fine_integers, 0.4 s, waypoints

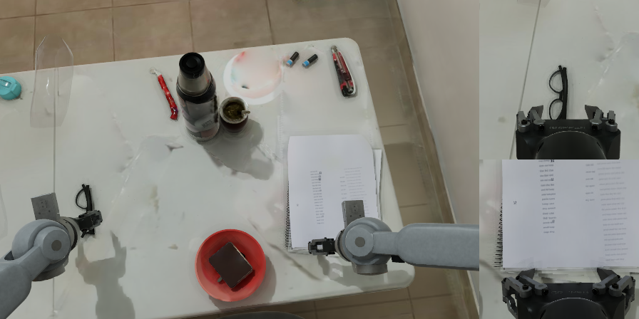R 300 -216 11, 12 1 -99, -5 -100 -1, 101. L 422 389 71, 40 5 -92, 13 -99 1, 72. Camera 142 34 1182, 33 -3 -94, -9 -100 0
30009,-21584,1129,-31260,807,-1930,10127,42231,38949,7085,-30466,-2057,-6422,7177

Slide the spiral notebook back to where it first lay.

33773,-22281,1223,-31317,920,-2115,10028,42225,38928,7090,-30472,-2042,-6409,7222
